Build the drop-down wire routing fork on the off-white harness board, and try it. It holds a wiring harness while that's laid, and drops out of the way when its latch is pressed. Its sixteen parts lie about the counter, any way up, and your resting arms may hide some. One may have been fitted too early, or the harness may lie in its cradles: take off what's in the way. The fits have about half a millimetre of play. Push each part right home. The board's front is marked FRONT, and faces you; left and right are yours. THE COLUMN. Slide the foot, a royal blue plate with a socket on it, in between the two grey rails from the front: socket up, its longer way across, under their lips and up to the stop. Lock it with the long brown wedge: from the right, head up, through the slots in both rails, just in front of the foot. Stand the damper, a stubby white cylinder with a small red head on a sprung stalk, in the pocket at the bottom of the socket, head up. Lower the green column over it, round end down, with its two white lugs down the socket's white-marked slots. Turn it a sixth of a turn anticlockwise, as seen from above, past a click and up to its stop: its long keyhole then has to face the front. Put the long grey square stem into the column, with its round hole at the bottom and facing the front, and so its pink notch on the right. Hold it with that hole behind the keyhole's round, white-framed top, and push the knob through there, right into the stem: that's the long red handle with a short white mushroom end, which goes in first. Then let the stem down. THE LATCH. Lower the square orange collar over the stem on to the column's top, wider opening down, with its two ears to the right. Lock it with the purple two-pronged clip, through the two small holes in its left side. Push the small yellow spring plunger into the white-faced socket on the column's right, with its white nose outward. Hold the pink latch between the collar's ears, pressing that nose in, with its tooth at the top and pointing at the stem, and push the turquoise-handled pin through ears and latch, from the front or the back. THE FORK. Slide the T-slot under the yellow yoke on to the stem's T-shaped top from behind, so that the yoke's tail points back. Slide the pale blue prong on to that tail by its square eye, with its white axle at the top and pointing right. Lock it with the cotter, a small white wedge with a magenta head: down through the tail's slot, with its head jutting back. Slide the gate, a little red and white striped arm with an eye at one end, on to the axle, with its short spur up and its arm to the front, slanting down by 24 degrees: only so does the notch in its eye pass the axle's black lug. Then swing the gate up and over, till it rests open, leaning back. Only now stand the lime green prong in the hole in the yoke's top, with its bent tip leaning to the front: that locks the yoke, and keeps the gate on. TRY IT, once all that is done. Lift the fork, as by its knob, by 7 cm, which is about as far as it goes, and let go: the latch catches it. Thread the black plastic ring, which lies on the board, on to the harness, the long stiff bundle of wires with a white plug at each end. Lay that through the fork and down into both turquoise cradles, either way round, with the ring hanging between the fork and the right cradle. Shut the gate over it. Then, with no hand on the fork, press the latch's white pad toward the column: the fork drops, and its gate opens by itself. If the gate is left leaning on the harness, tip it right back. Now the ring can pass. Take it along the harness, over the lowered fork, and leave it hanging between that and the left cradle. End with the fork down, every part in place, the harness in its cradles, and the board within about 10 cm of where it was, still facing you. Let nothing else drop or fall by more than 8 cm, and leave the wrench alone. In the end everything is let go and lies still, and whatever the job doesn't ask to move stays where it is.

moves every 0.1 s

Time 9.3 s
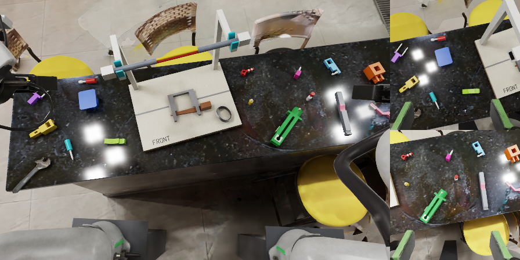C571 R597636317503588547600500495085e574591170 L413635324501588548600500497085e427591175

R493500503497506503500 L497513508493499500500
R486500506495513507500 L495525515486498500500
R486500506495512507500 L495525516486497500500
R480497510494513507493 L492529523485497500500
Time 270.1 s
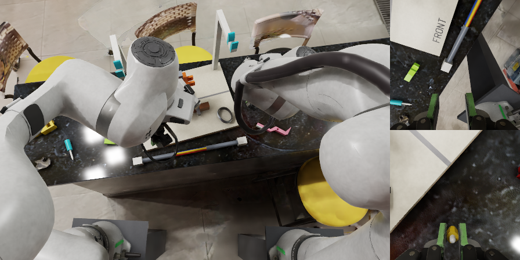C571 R548726355479597514554500584014e566578271 L470678307483598491561503421031e428568215

R500499498500500500487
R500499498500500500487
R500499498500500500487
R500499498
R501499498
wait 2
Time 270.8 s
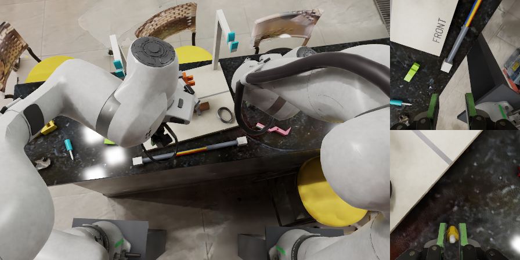C571 R548726354478597513554500584014e566578271 L470678307483598491561503421031e428568215

hold
hold
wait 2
R499484500
R498468501
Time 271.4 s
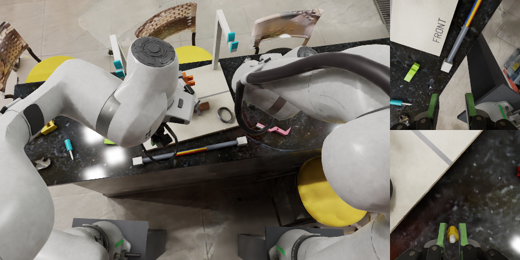C571 R548724355479597514553499585014e566577270 L470678307483598491561503421031e428568215

R495461500494505502490
R492461497487511504490
R491469495481515505490
R490477498479517505490
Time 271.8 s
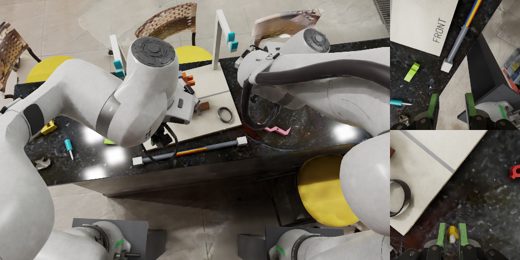C571 R546714354475597507560510579014e569574264 L470678307483598491561503421031e428568215

R490486502478518504490
R490492504477518503490
R490496506477517502490
R490500508476517501490
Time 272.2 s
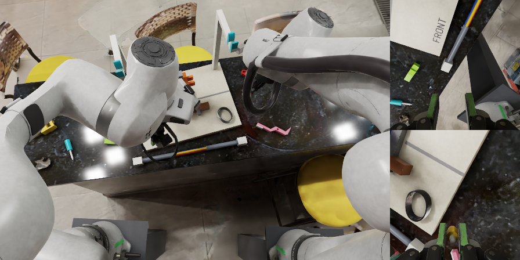C571 R542708353468594492571529564013e569574264 L470678307483598491561503421031e428568215

R491503509477516501490
R492505510477516501490
R492504509477516501490
R491503509477517501490
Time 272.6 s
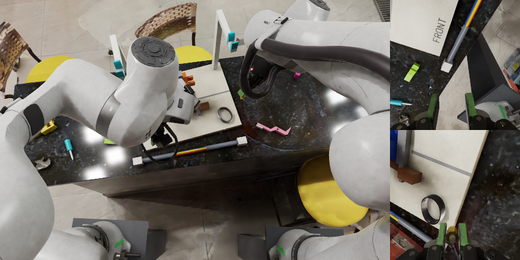C571 R538707353463590478578543546013e568577270 L470678307483598491561503421031e428568215

R490502510476517502490
R488501509475517502490
R488501509475518502490
R487502509475518501490
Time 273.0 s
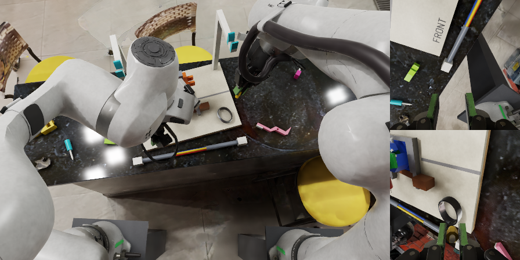C571 R534705353455583467581554522013e568581277 L470678307483598491561503421031e428568215

R487502508474518501490
R486501507474518501490
R485501507473517501490
R485500507473517500490
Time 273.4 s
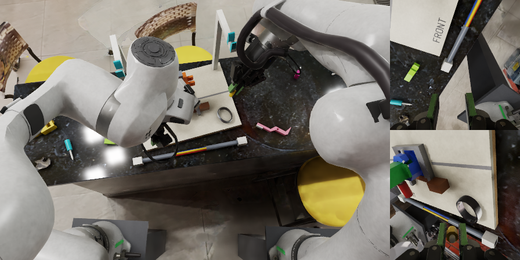C571 R529703353445572458581559496013e568586283 L470678307483598491561503421031e428568215

R485500507473517500490
R484500506473517500490
R484500506473517500490
R484500505473517500490
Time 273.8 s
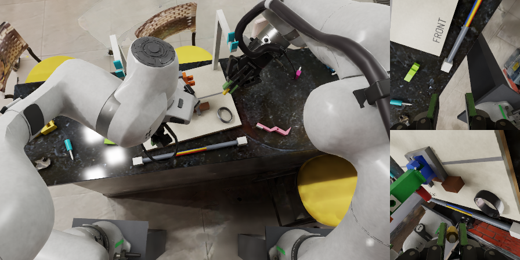C571 R524701354435560454576557469013e568591287 L470678307483598491561503421031e428568215

R484500505473517499490
R485500505473517499490
R485500505473516499490
R485500505473516499490
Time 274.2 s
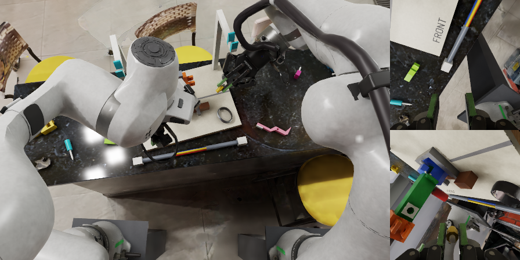C571 R519700354426549454567548444013e569594290 L470678307483598491561503421031e428568215

R485500505473516499490
R485500505473517499490
R486500505474516500490
R487500504475515500490
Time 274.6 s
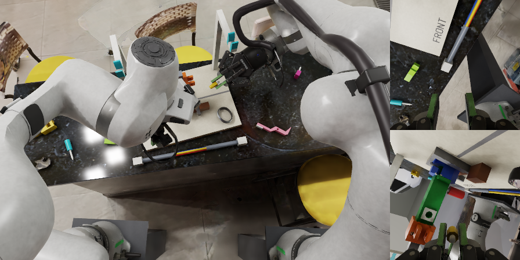C571 R514698357418539459555535424013e570596292 L470678307483598491561503421031e428568215

R489501501476513500490
R489502500477513499490
R489502499478512499490
R489502498479512499490
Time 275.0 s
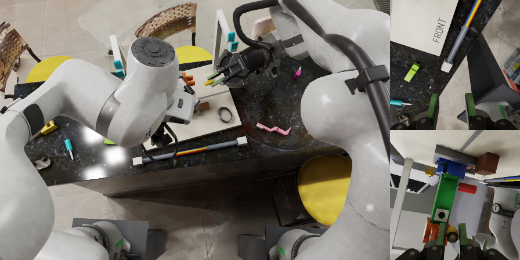C571 R511697358412532464544522413013e570597293 L470678307483598491561503421031e428568215

R488503498479513499490
R487504498480513499490
R484506497482511498490
R483507496485509498490
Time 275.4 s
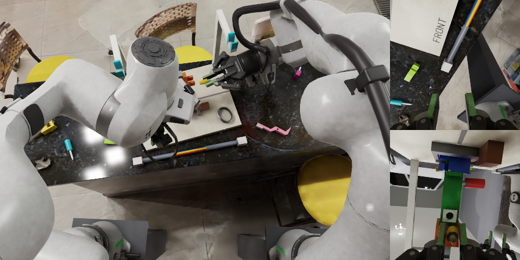C571 R507697358408525470533509406013e570597293 L470678307483598491561503421031e428568215

R483506495488507497490
R488505496491505497490
R490504495492503497490
R491504495494502497490
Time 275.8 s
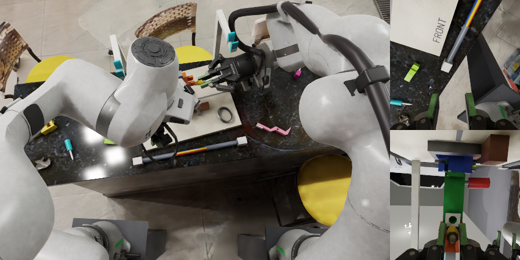C571 R503697357407523473529505404013e569596292 L470678307483598491561503421031e428568215

R490504495494501496490
R489505495495501496490
R488505495495501496490
R490505495495501496490
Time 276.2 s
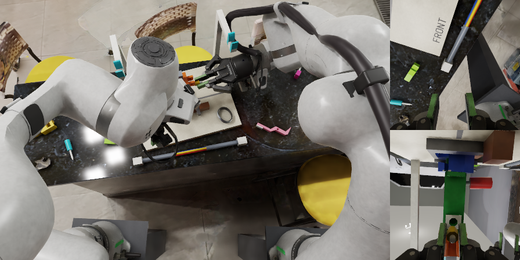C571 R501698357407523473529505404013e568596292 L470678307483598491561503421031e428568215

R493505495495501497490
R496504496495501497490
R498504497495501497490
R499504497495501497490
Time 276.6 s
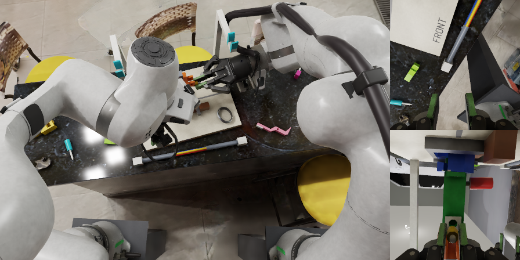C571 R500698356407523473529504404013e568596292 L470678307483598491561503421031e428568215

R499504497495501497490
R499504497496501497490
R499503498497500497490
hold
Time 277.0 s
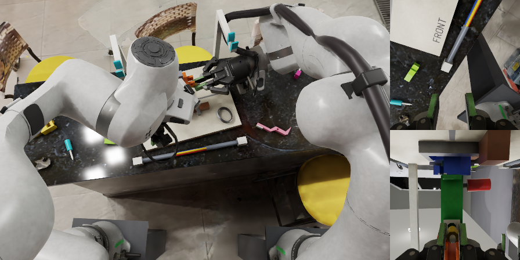C571 R499699356407524473528500404013e567596292 L470678307483598491561503421031e428568215

hold
R502500500
R502501500
hold
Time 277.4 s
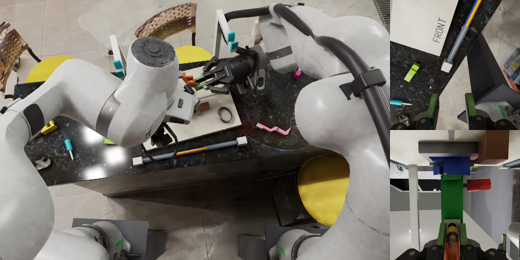C571 R499699356407525473528499404013e567595291 L470678307483598491561503421031e428568215

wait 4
R500501499500499501490
R499501499
R499501499
R498501499
R498501499
R497501499
R497501499
R497501499
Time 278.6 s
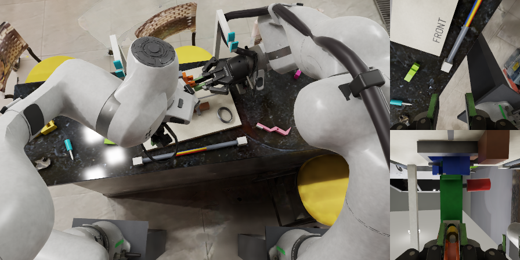C571 R498699356407525472528499404013e566595291 L470678307483598491561503421031e428568215

R497501499
R497501499
R497501500
R497501500
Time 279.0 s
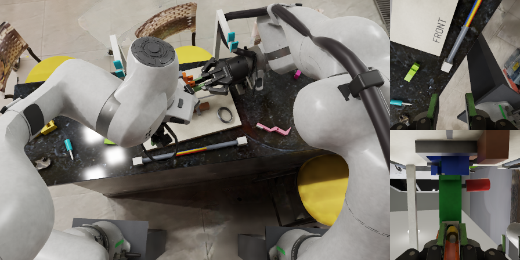C571 R498699355407525472529499404013e566595291 L470678307483598491561503421031e428568215

R496500500
R494500500
R491500499
R489500499
R488500499
R489500499
R489500499
R489500499
R489500499
R489500499
R489500499
R489500499
R489500499
R489500499
R489500499
R489500499
R489500499
R489500499
R492500500
R495500500
R497500501
R500500502
R503500502
R505500503500501500490
R505500503
R505500503
R505500503
R505500503
R504500503
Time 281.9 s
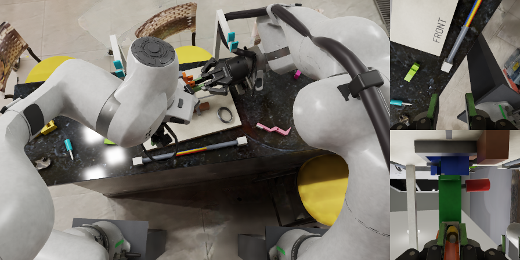C571 R498699355407525472529499404013e566595291 L470678307483598491561503421031e428568215

R504500502
R503500502
R503500502
R502500501
